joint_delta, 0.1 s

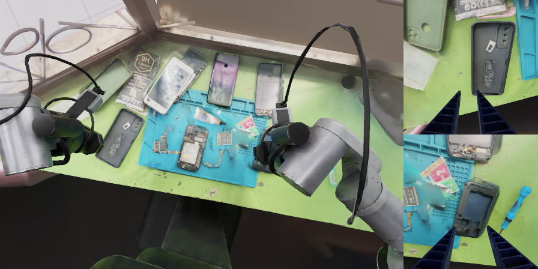R joints -49 -43 55 -109 -57 94 -41, 286 -140 57, 0 0 -100, 32 -95 0, 54. L joints -53 96 -86 -132 64 52 41, 185 335 74, 0 0 -100, -21 -98 0, 28. Camera 283 59 758, -1 0 -100, 30 -95 0

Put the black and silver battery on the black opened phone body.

R449614532565521525538501 L500500500500500500500501
